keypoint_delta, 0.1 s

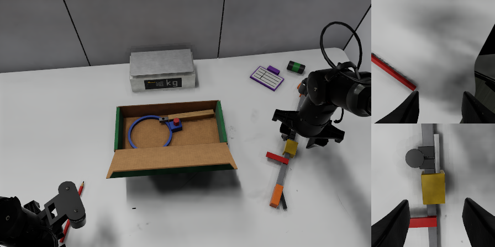R 262 608 353, 4 99 9, 91 0 -41, 49. L -238 611 115, 11 99 2, 50 -4 -86, 39. Camera 677, 0 84 55, 100 0 0

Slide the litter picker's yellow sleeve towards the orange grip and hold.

R500500500496500502504500498 L499495503502501505498498513
